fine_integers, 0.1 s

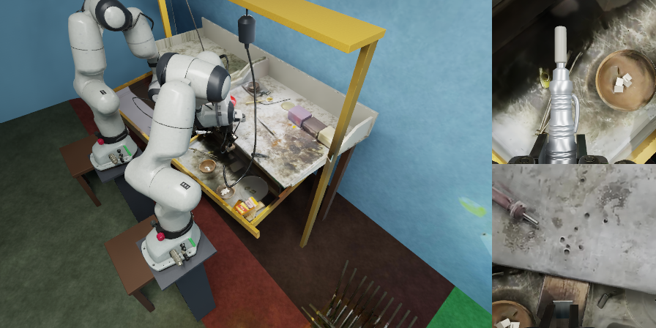R 466 25 2, 9 -2 -100, 20 -98 4, 13. L 371 215 9, 14 -11 -98, -60 -80 0, 25. Camera -116 -854 1001, 42 53 -74, 78 -62 0
46641,2499,157,30940,3157,1426,1343,37063,21486,912,29126,-9721,2590,2484

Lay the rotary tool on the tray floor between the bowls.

46854,2526,-274,30988,3185,1537,277,35909,20434,189,29576,-8484,2339,16
